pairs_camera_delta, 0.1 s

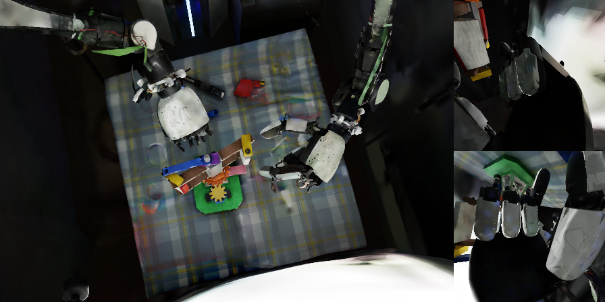R -81 -67 1105, 46 -3 89, -41 -90 18, 29, tips 39 103 72, 40 48 77, 22 77 8, 37 76 -6, 51 75 -20. L 81 5 990, -99 -9 -14, -5 97 -22, 57, tips 43 -112 70, 41 -29 72, 27 -70 9, 41 -69 -5, 55 -66 -17. Camera 1104, 0 -20 -98

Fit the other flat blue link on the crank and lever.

R: position x=+1 y=+0 z=+6 rotation rx=-0.2 ry=-0.1 rz=+0.2 grip=+7 thumb thumb_x=+0 thumb_y=+0 thumb_z=+0 index index_x=+0 index_y=+0 index_z=+0 | L: position x=+0 y=+0 z=+0 rotation rx=-0.1 ry=+0.1 rz=+0.1 grip=+6 thumb thumb_x=+0 thumb_y=+1 thumb_z=+0 index index_x=+0 index_y=-1 index_z=+0
